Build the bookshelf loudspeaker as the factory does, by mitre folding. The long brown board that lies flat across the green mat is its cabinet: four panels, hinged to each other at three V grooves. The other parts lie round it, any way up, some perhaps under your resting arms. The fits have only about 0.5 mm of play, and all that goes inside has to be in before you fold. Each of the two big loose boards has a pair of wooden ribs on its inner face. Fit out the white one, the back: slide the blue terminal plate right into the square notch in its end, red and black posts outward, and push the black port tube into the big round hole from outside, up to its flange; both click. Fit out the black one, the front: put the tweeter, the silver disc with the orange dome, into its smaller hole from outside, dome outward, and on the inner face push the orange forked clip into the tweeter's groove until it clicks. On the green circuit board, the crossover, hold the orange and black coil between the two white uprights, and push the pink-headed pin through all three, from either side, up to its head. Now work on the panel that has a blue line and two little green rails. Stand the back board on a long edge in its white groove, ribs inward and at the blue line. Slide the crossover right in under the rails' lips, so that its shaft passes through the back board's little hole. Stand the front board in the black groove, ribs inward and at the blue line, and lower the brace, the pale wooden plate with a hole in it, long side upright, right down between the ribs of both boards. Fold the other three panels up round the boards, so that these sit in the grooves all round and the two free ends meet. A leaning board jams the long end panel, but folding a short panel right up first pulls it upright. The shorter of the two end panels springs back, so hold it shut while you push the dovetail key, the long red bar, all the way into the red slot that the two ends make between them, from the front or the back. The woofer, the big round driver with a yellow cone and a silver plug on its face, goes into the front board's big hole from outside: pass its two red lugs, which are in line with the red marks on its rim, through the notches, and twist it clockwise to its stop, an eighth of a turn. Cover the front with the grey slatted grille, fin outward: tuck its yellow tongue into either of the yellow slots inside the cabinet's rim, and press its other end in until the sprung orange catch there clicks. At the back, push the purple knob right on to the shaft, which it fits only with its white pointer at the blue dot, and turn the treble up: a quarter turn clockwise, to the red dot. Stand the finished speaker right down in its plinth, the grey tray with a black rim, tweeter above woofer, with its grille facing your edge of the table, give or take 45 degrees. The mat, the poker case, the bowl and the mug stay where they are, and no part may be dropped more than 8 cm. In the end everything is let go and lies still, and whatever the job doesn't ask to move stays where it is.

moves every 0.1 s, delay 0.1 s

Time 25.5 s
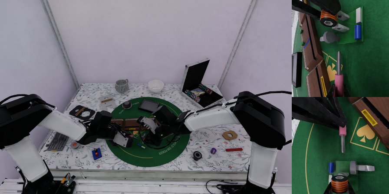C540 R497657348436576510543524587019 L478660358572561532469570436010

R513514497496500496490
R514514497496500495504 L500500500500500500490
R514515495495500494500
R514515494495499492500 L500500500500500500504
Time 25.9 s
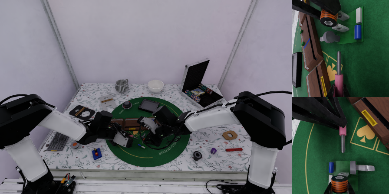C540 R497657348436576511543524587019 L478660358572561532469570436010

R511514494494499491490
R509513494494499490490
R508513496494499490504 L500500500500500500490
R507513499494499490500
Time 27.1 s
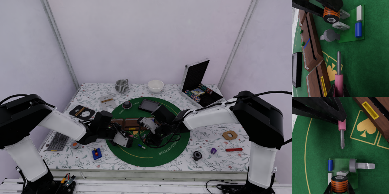C540 R499658347440580508544525586019 L478660358572561532469570436010

R502512502498499497504 L500500500500500500490
R502512502498499497500
R501510502499499497500 L500500500500500500504
R500504501499499498490
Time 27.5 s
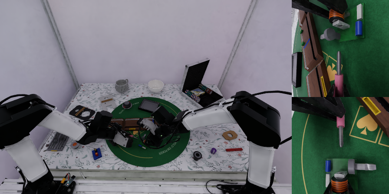C540 R499661347442581506544525586019 L478660358572561532469570436010

hold
R501500500500499500504 L500500500500500500490
hold
L500500500500500500504
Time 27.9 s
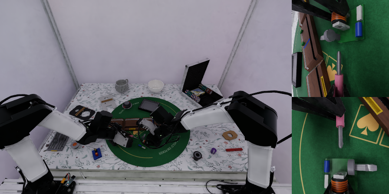C540 R499661347442581506543524587019 L478660358572561532469570436010

R501500499499500500490 L503500498
L506500496
R501500499499500500504 L509500495500500500490
L510499495
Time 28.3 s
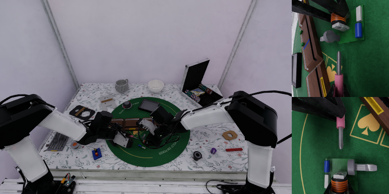C540 R498661347442581506543525587019 L479660357572562532468570437010

L508499498500499500504
R501501500500500500490 L508499500
L508498501
R501500500500501500504 L510498500499498498490
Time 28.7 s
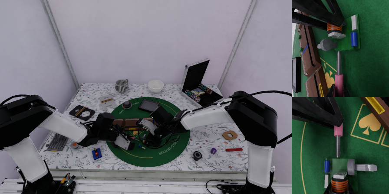C540 R498661347442581505543525587019 L480660355572562532466571438010

R501500500 L511498501
R501501500 L510498502499498498504
R501501501500501500490 L508496505499498498500
L507495506500498498500
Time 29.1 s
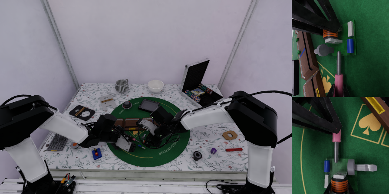C540 R498661347442581505543525587019 L482661353571563531466570437010

R501501500500501500504 L506495506500498498490
L505497505499498498490
L505497505499498498504
R500500500500500500490 L504498504
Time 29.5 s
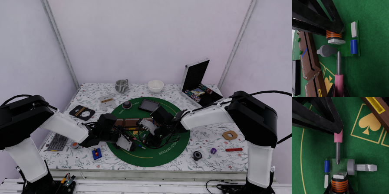C540 R499661346442581505543525587019 L482660354572562532467570437010

L503498502
R499499501500500500504 L501499501500499499490
hold
L501499501501500499504
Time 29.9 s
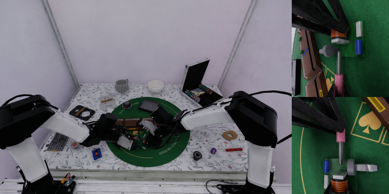C540 R499661346442581505543525587019 L483660355572562532468570436010

R499499501500500500490
hold
R499499501500500500504 L501499500500500500490
hold
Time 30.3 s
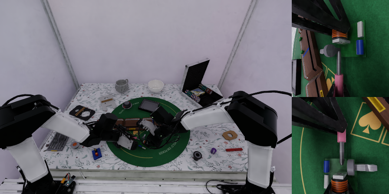C540 R499661346442581505543525587019 L483660355572561533469570436010

L500500499500500500504
R499499501500500500490
hold
R499499501500500500504 L501500499500500500490
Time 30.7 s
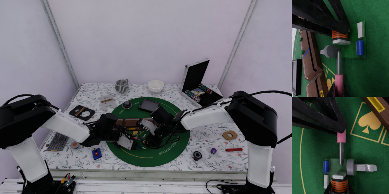C540 R499661346442581505543525587019 L483660355572561533469570436010

L502500497
L504499496500500500504
R499499500500500500490 L504499495
L503499498
